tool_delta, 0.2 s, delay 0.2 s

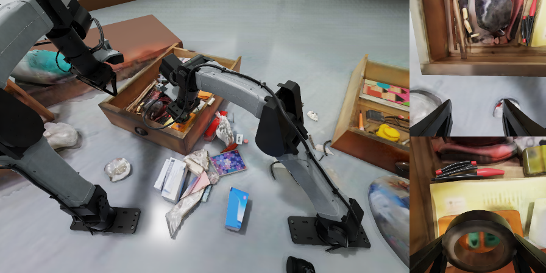R -108 459 451, -30 92 27, 59 -5 81, 64. L -330 328 446, 0 98 20, 89 9 -44, 51. Camera 557, -3 80 60, 100 4 0

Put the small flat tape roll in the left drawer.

R506500511499503499496 L500500500500500500501
